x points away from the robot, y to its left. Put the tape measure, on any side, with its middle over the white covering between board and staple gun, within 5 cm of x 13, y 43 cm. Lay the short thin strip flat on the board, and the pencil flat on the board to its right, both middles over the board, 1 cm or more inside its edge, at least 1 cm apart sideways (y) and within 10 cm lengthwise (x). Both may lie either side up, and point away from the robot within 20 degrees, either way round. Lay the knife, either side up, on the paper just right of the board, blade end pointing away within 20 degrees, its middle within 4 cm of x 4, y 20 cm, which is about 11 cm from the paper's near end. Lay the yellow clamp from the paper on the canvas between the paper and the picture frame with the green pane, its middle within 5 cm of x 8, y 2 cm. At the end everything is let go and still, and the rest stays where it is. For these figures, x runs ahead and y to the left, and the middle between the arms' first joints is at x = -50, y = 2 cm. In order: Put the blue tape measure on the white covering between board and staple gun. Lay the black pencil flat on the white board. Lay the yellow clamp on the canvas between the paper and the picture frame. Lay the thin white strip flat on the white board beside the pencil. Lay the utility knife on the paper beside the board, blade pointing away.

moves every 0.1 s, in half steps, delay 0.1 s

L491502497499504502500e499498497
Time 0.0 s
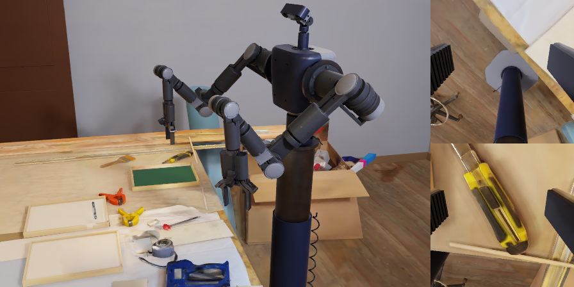C520 R445698786501600499466502594074e487665829 L518685594508600502413507548074e550661628

R502506505 L466506481495510502500e497496490
R504506506 L433512467492520505500e494490483
R502504505 L404518459490530509500e492486476
R502504505 L384526457490536511500e491482471
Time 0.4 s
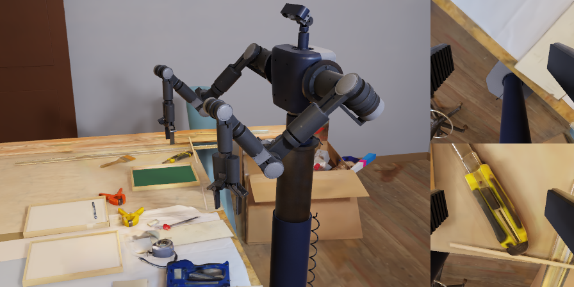C520 R445697785501600499466502594074e487665829 L511687591505600499417505556074e549660627

R502502505 L371534461490540511500e490480469
L369538467490540511500e489478466
L374542473491538512500e491478467
L387544478493534512500e491478467
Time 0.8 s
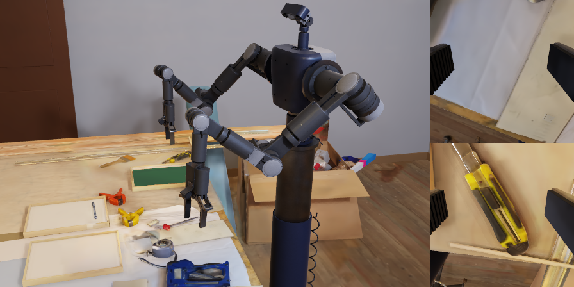C520 R445697785501600499466502594074e487665829 L479696584492599492440501580074e547655621

L406544485496530511500e494480470
L426540486497524508500e494482475
L449530488496516505500e495484479
L472516490497508503500e497490486
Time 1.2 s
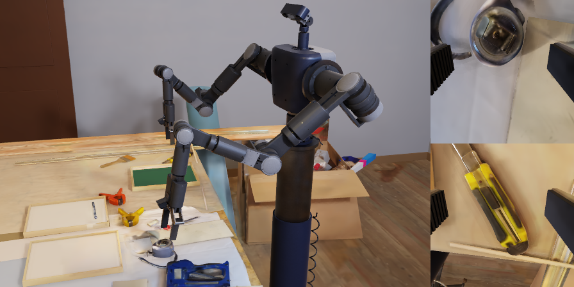C520 R445698785501600499466502594074e487665829 L460704583481598493458499591074e545652616

L493506491e498494493
L501500492
L503500492
L502500494
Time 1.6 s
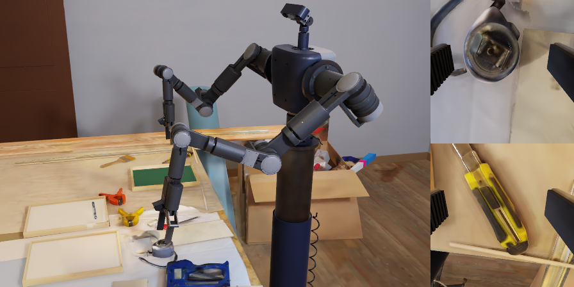C520 R445698785501600499466502594074e487665829 L457706583480598492461499592074e545651615

L502500494
L503498492
L501500496
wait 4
L498508495
L496514492
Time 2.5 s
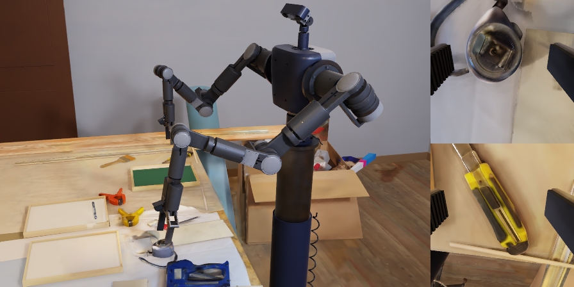C520 R445698785501600499466502594074e487665829 L457706582480598492460499592074e545651615

L500510494
L499510496500498500500
L499514496e508502479
L501514496e509502476
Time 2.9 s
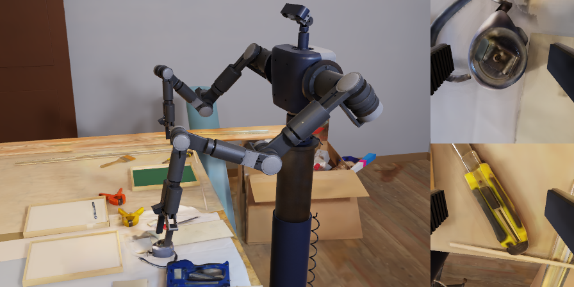C520 R445698785501600499466502594074e487665829 L456708581480598492460499592074e545651614

L503514492
L501514496
L501514498
L501512498
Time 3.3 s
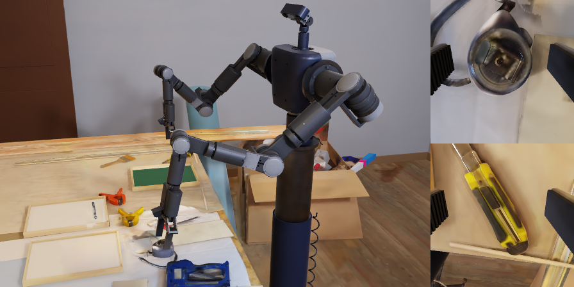C520 R445698785501600499466502594074e487665829 L456711580480598492460499591074e547652611

L502510501e505500485
L502510501e506500483
L502510494
L501508498
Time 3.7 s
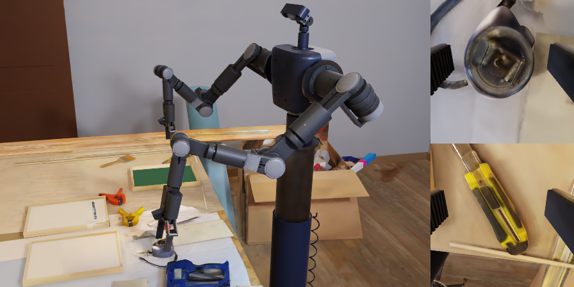C520 R445698785501600499466502594074e487665829 L456712580480598492460499591074e548652609

L502508501
L502506501
L502506501
L500506500e503498486
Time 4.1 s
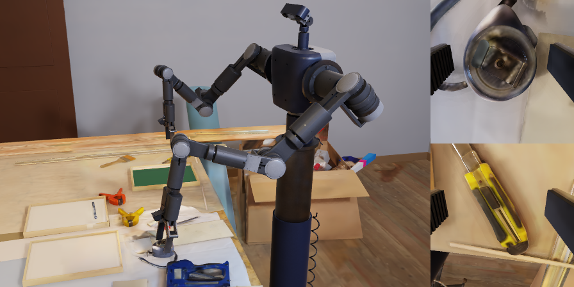C520 R445698785501600499466502594074e487665829 L456714580480598492460499591074e548653609

L500506500e504498484
L502506494
L501506498
L502506501
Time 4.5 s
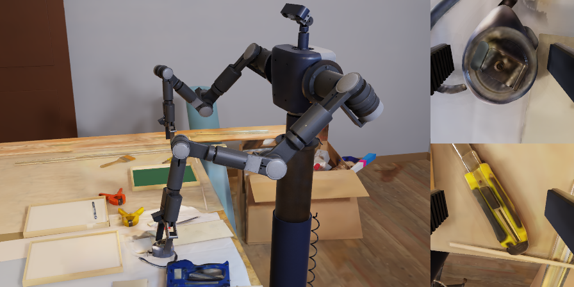C520 R445698785501600499466502594074e487665829 L456714580480598492460499591074e549652607

L502506501
L502506501
L500506500
L500506500
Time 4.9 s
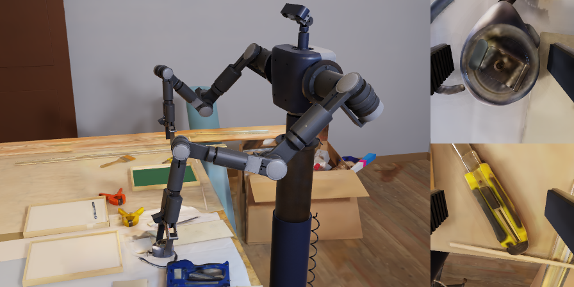C520 R445698785501600499466502594074e487665829 L456715580480598492460499591074e549653607

L500504500e502498488
Le502496488
L503502497
hold
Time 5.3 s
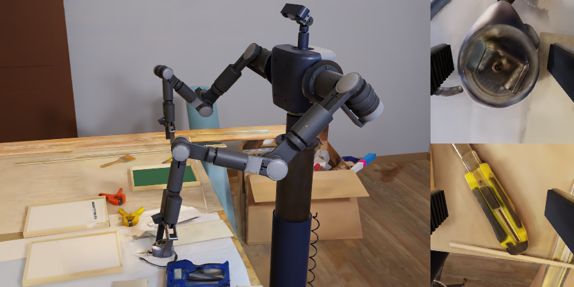C520 R445698785501600499466502594074e487665829 L456716580480598492460499591074e549653606

hold
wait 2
L500500500500500500495
L500500500500500500495
L500500500500500500495
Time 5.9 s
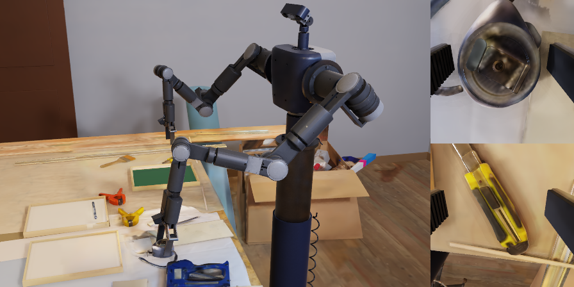C520 R445698785501600499466502594074e487665829 L456716580480598492460499591072e549653606

L501500498500500500490
L500500500500500500490
L500500500500500500490
L500500500500500500490
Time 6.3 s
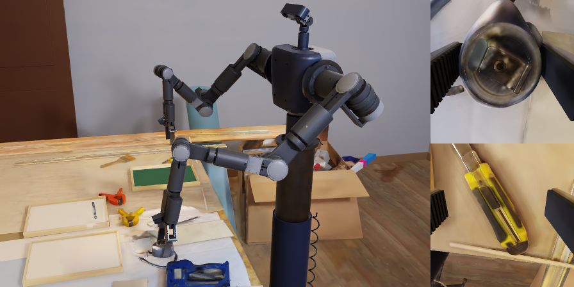C520 R445698785501600499466502594074e487665829 L457716580480598492460499591059e550653606

L500500500500500500490
L500500500500500500490
L500500500500500500495
L500500500500500500495
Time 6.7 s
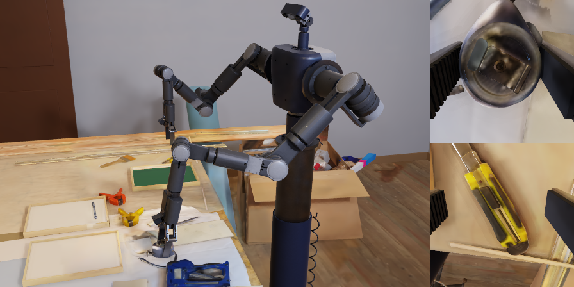C520 R445698785501600499466502594074e487665829 L457716580480598492460499591055e550653606

L502488501500500500495
L504478499500500500505
L506476500
L511476500
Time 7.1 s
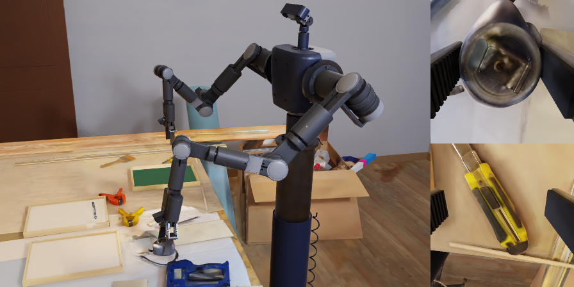C520 R445698785501600499466502594074e487665829 L457714580481598492460500592055e550653606

L506486500
L500496500
hold
hold
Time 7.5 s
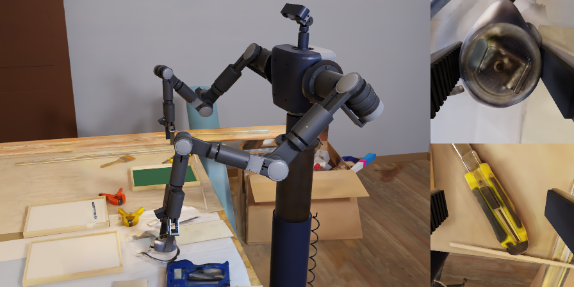C520 R445698785501600499466502594074e487665829 L459711580480598491460500592055e550653605

L510500502500498500500e504506501
L535502504500494500500e519528507
L562504510500488500500e537552516
L581506511500484500500e548562520
L580506508502486501500e549558518
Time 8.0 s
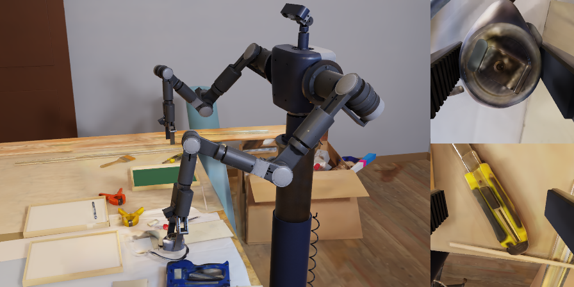C520 R445698785501600499466502594074e487665829 L467711581481598490454500589055e555660607

L558506504502490501500e534538512
L525504503e515516505
L506502502
hold
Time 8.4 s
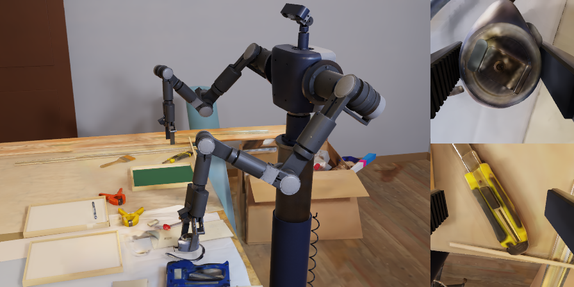C520 R445698785501600499466502594074e487665829 L477712582482598490449500586055e561667609

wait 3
L498504499
L500508500
L500508500
L500508500
L500506500
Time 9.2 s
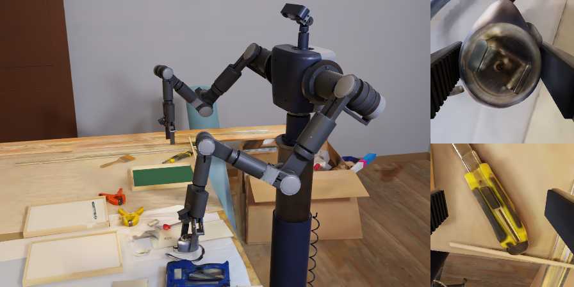C520 R445698785501600499466502594074e487665829 L477713582481598490449499586055e561668609

L502506501
L501504498
L500504500
L500504500
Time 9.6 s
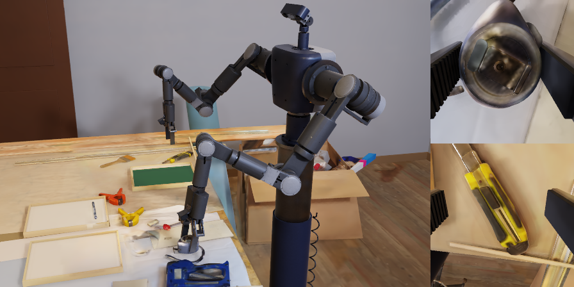C520 R445698785501600499466502594074e487665829 L477714582481598490449499586055e562668609

L500506500e505500487
L500506500e505500487
L503506497
L501504498
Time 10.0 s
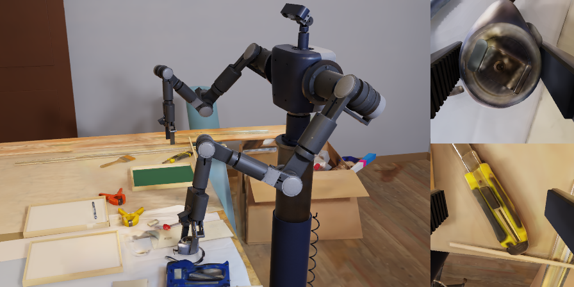C520 R445698785501600499466502594074e487665829 L477715582481598490448499586055e562668608

L500504500
L500504500
L500506500
hold
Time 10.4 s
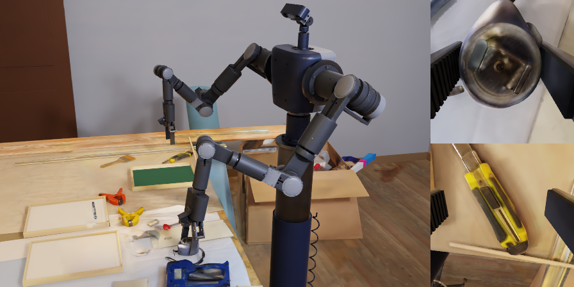C520 R445698785501600499466502594074e487665829 L477716582481598490448499586055e563668608

hold
hold
hold
L500500500500500500520
L500500500500500500520
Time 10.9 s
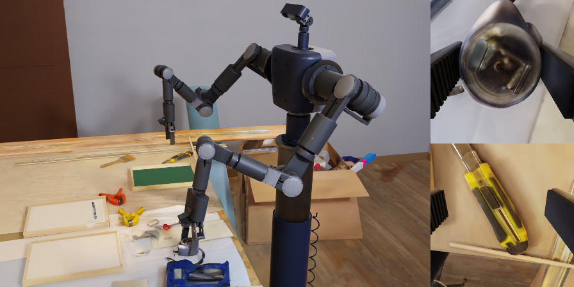C520 R445698785501600499466502594074e487665829 L477716582481598490448499586057e563669608

L500500500500500500516
L500500500500500500505
hold
hold
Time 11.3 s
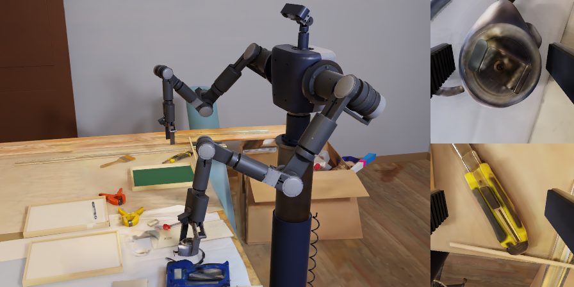C520 R445698785501600499466502594074e487665829 L477716582481598490448499586072e563668608

hold
L500490500
L500480500
L500478500
L498476499
L498476499
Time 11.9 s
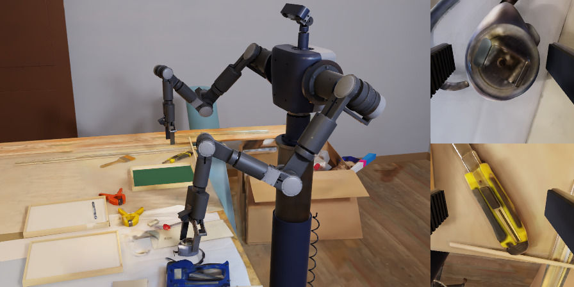C520 R445698785501600499466502594074e487665829 L477713582482598490448499586072e562668608

L498476499
L498476499
L497476501
L497476501
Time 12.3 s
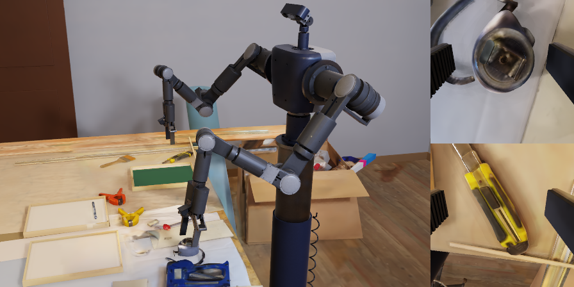C520 R445698785501600499466502594074e487665829 L477709581482598489448500586072e560666607

L497476501
L498476499
L498476499
L500486500
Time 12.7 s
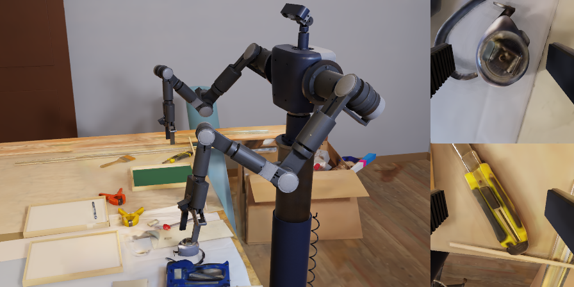C520 R445698785501600499466502594074e487665829 L477704581482598489448500586072e559664607

L499494502
L499498502
L498500499
hold
L494506523503500497500e493496508
L481520580509496493500e476492532
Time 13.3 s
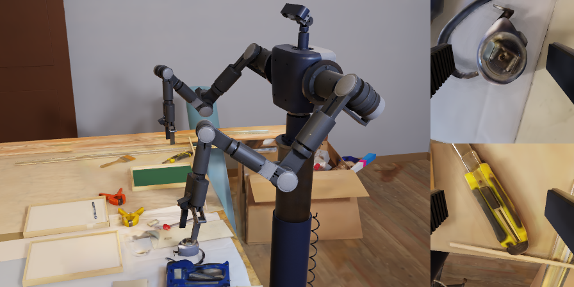C520 R445698785501600499466502594074e487665829 L477703582482598490448499586072e557663608

L467532643514492486500e459484560
L465534688515490482500e448474579
L473524695511490481500e448470585
L484512665508494484500e457470576
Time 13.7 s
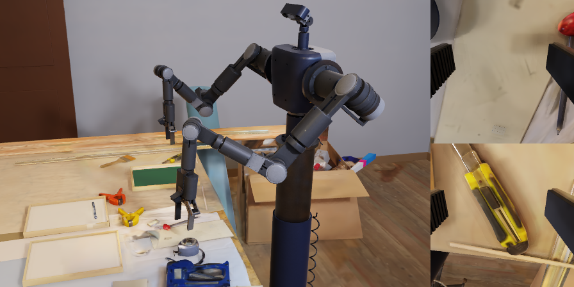C520 R445698785501600499466502594074e487665829 L472708607491600497442497581072e551660617

L492504608504498489500e473478552
L496500545e488490521
L498498510
hold
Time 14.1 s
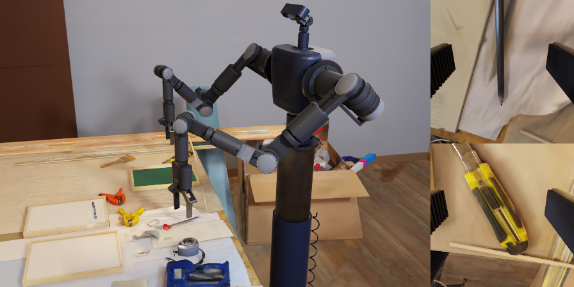C520 R445698785501600499466502594074e487665829 L470710630500600500439500579072e545656628

hold
hold
L500506500500500500460
L500512500500500500460
L501512498500500500463
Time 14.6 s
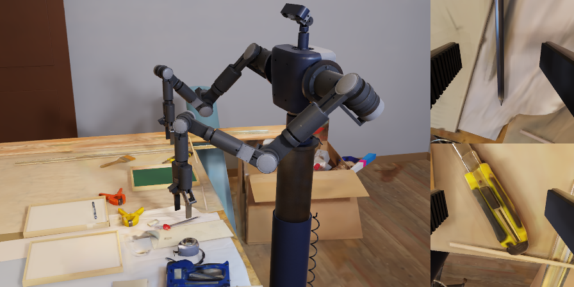C520 R445698785501600499466502594074e487665829 L470710630500600500439500579064e545656627

L503510499500500500483e504500465
L502510501e505498457
L502510488
L500508494
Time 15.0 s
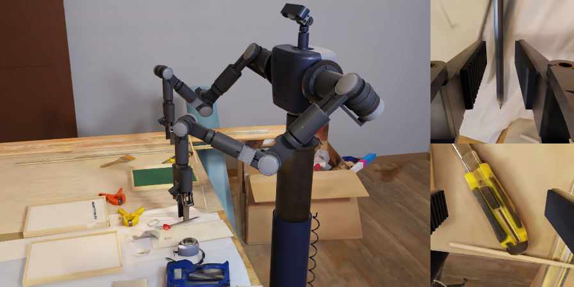C520 R445698785501600499466502594074e487665829 L471713631500600501439499579025e546656622

L500506500
L500506500e503496475
L501506498e501494468
L500504489
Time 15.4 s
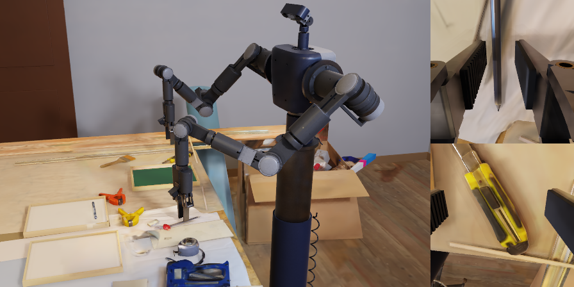C520 R445698785501600499466502594074e487665829 L471714631500600502439499579025e546656621

L500504494
L500504500
L500506500e501494479
L500506500e501492475
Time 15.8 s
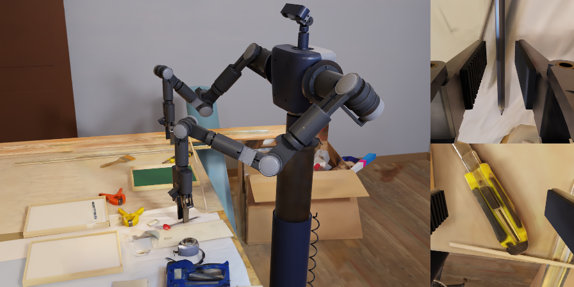C520 R445698785501600499466502594074e487665829 L471715631500600501439499579025e546655618

L501504492
L499504496
L500504500
L500506500
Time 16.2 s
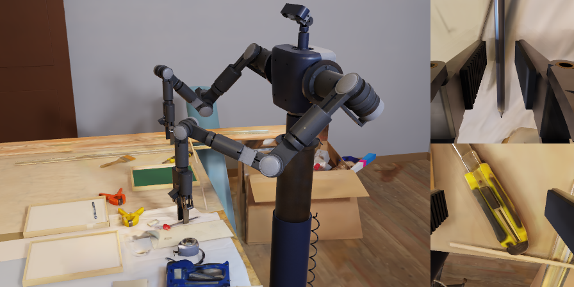C520 R445698785501600499466502594074e487665829 L471716630500600501439499579025e546654615

L500506500e501494481
Le501494481
L501500492
hold
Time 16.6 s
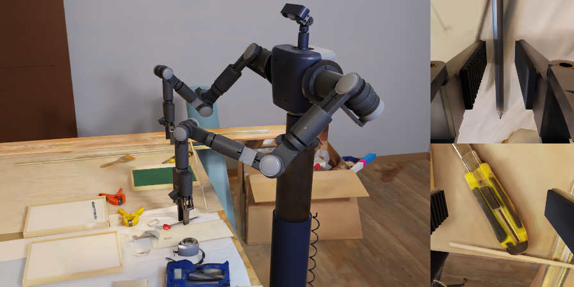C520 R445698785501600499466502594074e487665829 L471717631500600501439499579025e546654613

hold
hold
hold
L500500500500500500495
L500500500500500500495
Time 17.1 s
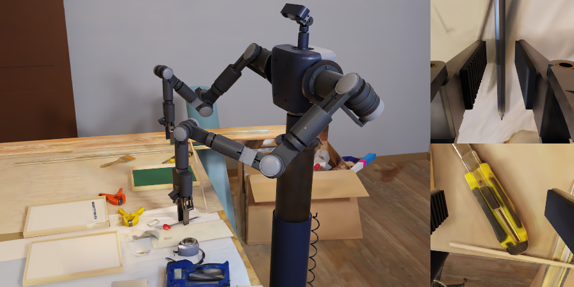C520 R445698785501600499466502594074e487665829 L471717630500600501439499579025e546654613

L500500500500500500495
L500500500500500500494
L500500500500500500495
L500500500500500500494
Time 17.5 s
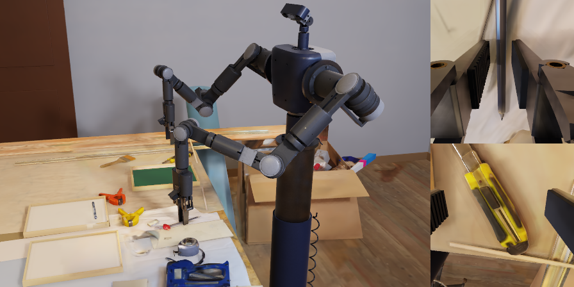C520 R445698785501600499466502594074e487665829 L471717630500600501439499579017e546654613

L500500500500500500494
L500500500500500500495
L500500500500500500495
L500500500500500500495
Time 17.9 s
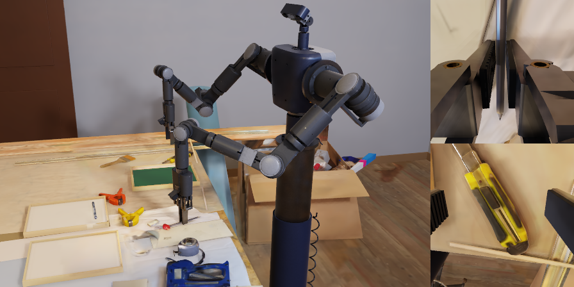C520 R445698785501600499466502594074e487665829 L471717630500600501439499579009e546654613

L500500500500500500495
L500500500500500500495
L500500500500500500495
L500500500500500500495
L501490498500500500507
L501480496
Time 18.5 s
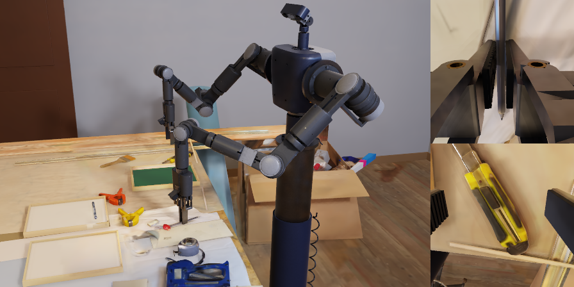C520 R445698785501600499466502594074e487665829 L471717630500600501439499579007e546654613

L503478492
L506480489
L503488492
L499496496e500494487
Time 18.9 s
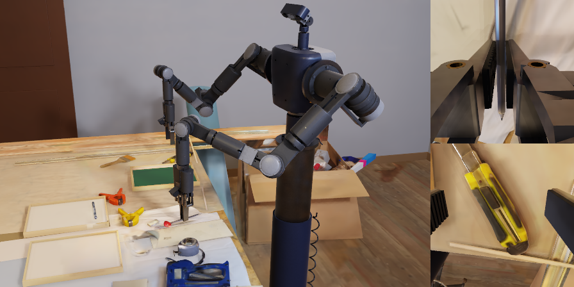C520 R445698785501600499466502594074e487665829 L472713629500600500440500580007e546653612

Le500494489
L499498496
hold
hold
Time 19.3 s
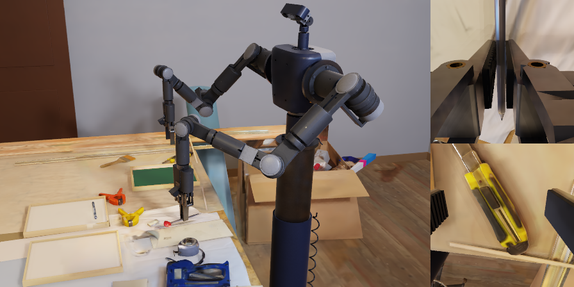C520 R445698785501600499466502594074e487665829 L472712628500600501439499579007e546652610

hold
L507500488500510500500e507502486
L521502459500532500500e522504453
L537504435500548500500e535504428
L535504438497538501500e533502438
L519504466497514501500e518502468
